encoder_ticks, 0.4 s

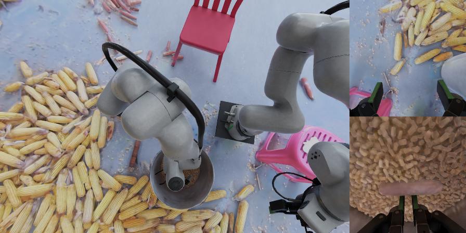R joints 72 34 -22 -137 40 153 -45, 295 -34 53, -17 -8 -98, 87 -49 -11, 16. L joints 4 -62 7 -161 2 127 10, 348 386 503, 45 -1 -89, 0 -100 1, 91. Camera 212 -40 1145, -20 -4 -98, -21 98 0
2872,2432,1794,487,2504,3792,1534,16,2098,1345,2131,212,2071,3489,2164,91

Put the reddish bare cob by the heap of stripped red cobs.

2802,2363,1853,484,2581,3809,1428,17,2098,1345,2131,212,2071,3489,2164,91
